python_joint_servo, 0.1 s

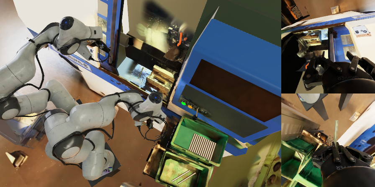R joints -34 -23 36 -151 12 124 19, 369 -213 196, -13 -6 -99, 48 87 -12, 12. L joints 5 -52 2 -143 4 117 -7, 380 273 477, 43 7 -90, -21 98 -2, 88. Camera 135 -458 1417, 24 34 -91, 82 -58 0
right.servo_j([-0.601, -0.401, 0.625, -2.629, 0.205, 2.161, 0.336])
right.gripper.move(0.012)
left.servo_j([0.091, -0.904, 0.044, -2.493, 0.066, 2.048, -0.129])
left.gripper.move(0.088)

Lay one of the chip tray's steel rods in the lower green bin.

right.servo_j([-0.591, -0.481, 0.545, -2.674, 0.210, 2.160, 0.204])
right.gripper.move(0.000)
